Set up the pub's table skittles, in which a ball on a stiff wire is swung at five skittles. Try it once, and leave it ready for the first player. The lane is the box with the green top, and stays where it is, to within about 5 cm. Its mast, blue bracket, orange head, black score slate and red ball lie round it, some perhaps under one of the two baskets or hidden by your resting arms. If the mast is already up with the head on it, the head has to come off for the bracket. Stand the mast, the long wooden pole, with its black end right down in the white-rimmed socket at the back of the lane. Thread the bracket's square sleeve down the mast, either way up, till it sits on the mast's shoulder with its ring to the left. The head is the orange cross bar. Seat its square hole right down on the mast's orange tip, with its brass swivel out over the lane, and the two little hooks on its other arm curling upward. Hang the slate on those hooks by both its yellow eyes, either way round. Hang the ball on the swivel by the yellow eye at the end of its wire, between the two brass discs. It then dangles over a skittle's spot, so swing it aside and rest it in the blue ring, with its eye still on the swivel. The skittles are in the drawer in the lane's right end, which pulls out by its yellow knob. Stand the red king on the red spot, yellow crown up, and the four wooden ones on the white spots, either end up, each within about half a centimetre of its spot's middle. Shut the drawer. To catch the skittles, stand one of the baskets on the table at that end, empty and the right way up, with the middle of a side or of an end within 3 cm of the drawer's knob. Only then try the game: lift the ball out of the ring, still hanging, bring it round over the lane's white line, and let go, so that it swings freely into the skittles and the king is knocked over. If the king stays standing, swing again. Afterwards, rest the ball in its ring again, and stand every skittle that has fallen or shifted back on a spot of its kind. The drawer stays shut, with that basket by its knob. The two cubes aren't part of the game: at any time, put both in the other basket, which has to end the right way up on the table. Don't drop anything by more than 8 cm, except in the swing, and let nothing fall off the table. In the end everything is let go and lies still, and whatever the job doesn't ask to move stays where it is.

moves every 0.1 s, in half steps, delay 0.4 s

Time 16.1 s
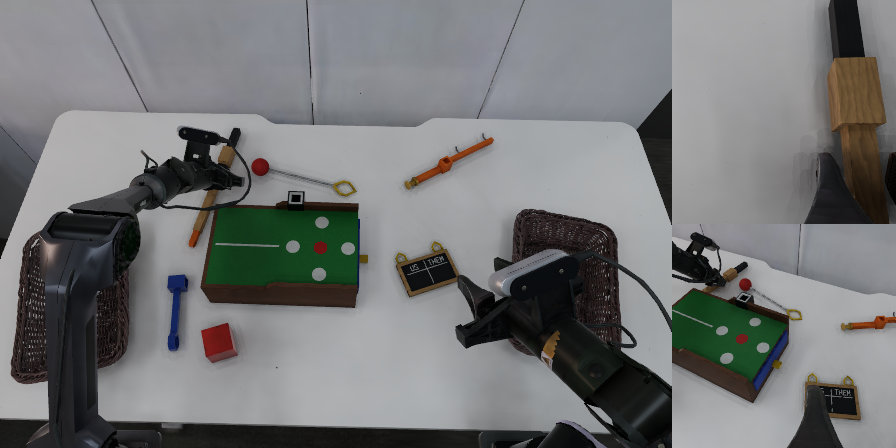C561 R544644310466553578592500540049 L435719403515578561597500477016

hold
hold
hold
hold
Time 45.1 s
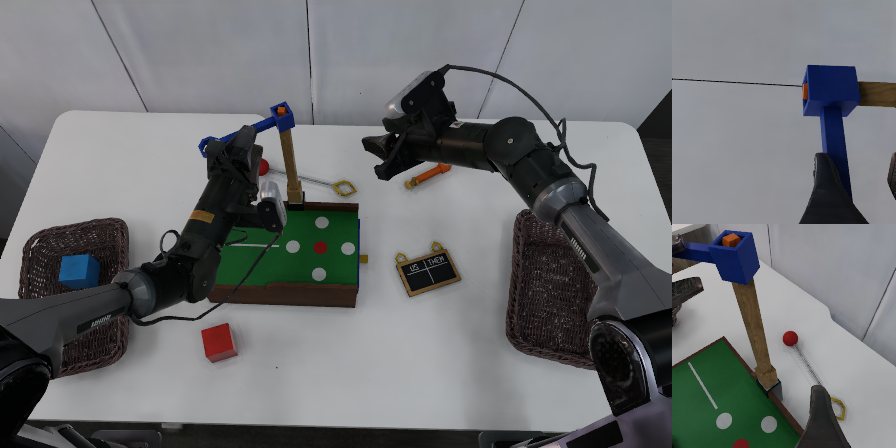C561 R514645369443557560573501568042 L466642361533500594511599496035

R388402475543486536500 L465412459482494441500
R396418465535482533500 L464420456479492442500
R421444465521478524500 L474426472493494458500
R423462472516476520500 L470430469493490459500
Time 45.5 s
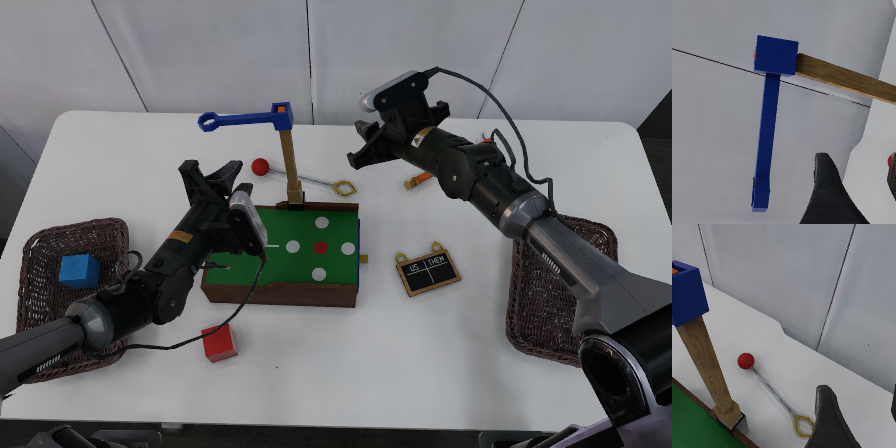C561 R507638374454542578584494553038 L461648352536522590533587465035

R410472478513472519500 L465430461490488456500
R413486500511478512491 L456432449481484451500
R427494522508486507491 L450436443478478448500
R451506526508494503494 L447444438477476450500
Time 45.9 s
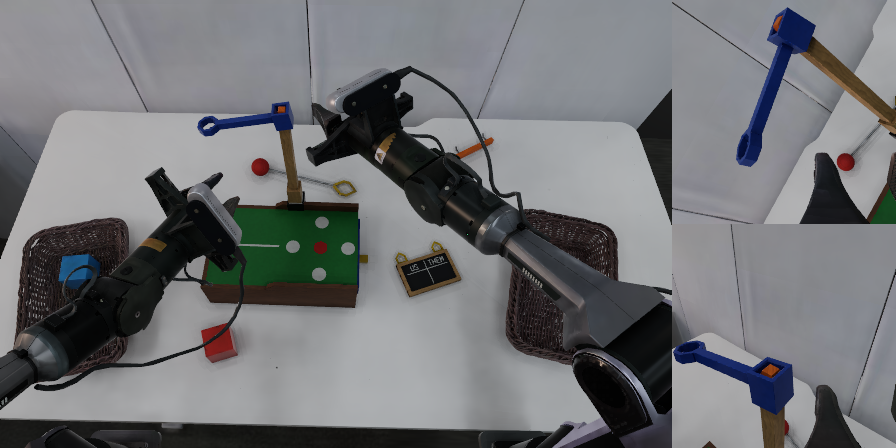C561 R494628370444524579581498559038 L458646345538531587551572452035

R466512518506496502500 L448450436479472451500
R478526507506496502500 L447456438480470453500
R485534499506496502500 L448458442483468456500
R491550497506496502500 L451462452489468465500
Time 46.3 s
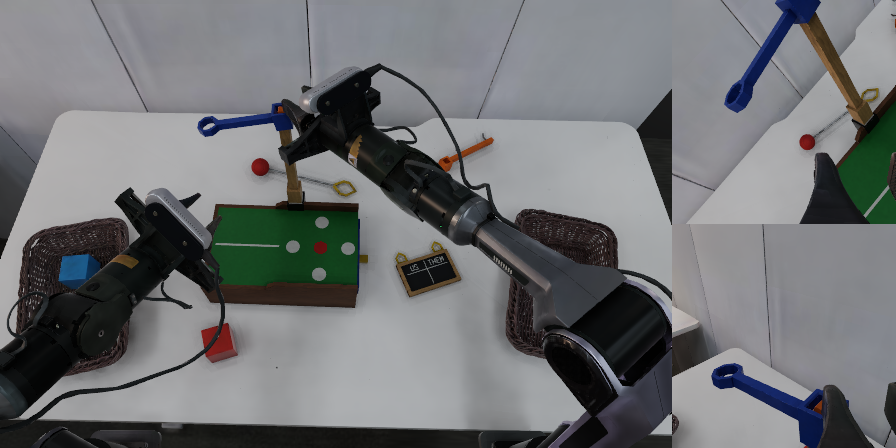C561 R482629373436518574576501565029 L450645333538542582570545445035

R494572498 L455464457492470468500
R496592499 L461462466497472472500
R496612499494500492500 L467462472500476475500
R496632499492500487500 L473458480505480479500
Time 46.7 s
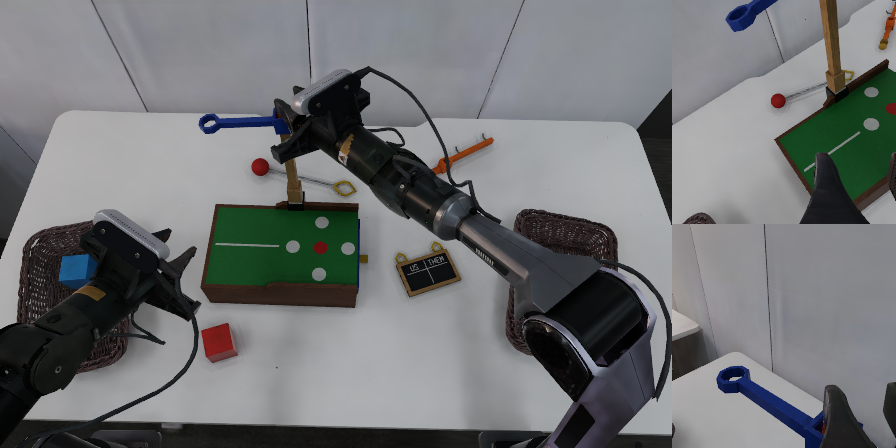C561 R479631374435514574575501566028 L442648321533553578586518451035

R498652499487500483500 L477454486508482482500
R499670497482500479500 L486448497515488486500
R499674496482500479500 L494444506519492487500
R501638496490500486500 L497442514522496491500
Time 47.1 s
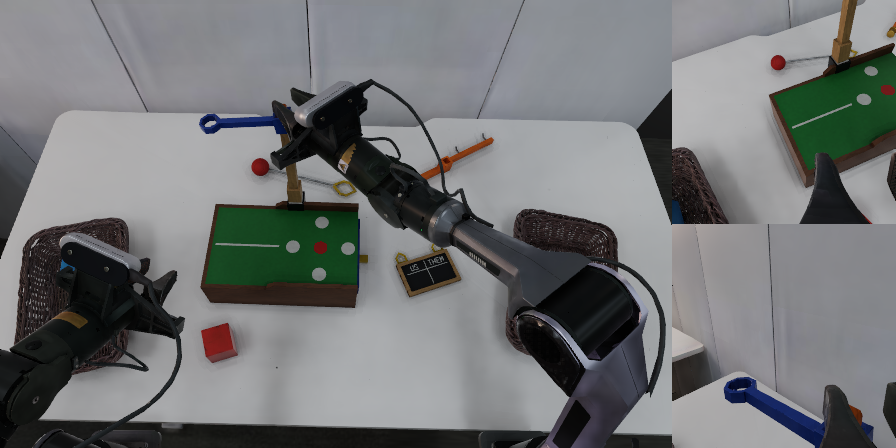C561 R479631374434501575575502566028 L436651314528560575593504463035

R503612497494500492500 L499442515523498493500
R503590497 L499442515523498493500
R503578497 L501442515523498493500
R503560497 L501446515522500493500
